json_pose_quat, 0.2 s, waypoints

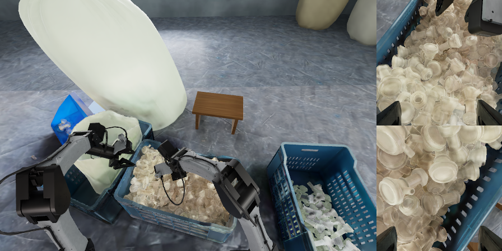R 375 12 355, 38 12 -92, 87 28 40, 69. L 378 207 447, 12 -73 -67, -98 -18 2, 64. Camera -64 -54 1156, 67 0 -74, -1 -100 -1
{"right": {"position": [0.375, 0.012, 0.355], "rotation": [0.123, 0.577, 0.791, 0.163], "gripper": 0.069}, "left": {"position": [0.378, 0.207, 0.447], "rotation": [0.264, 0.706, -0.583, 0.305], "gripper": 0.064}}

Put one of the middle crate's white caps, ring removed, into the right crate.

{"right": {"position": [0.382, 0.029, 0.333], "rotation": [0.132, 0.531, 0.824, 0.150], "gripper": 0.068}, "left": {"position": [0.376, 0.194, 0.449], "rotation": [0.295, 0.667, -0.607, 0.315]}}
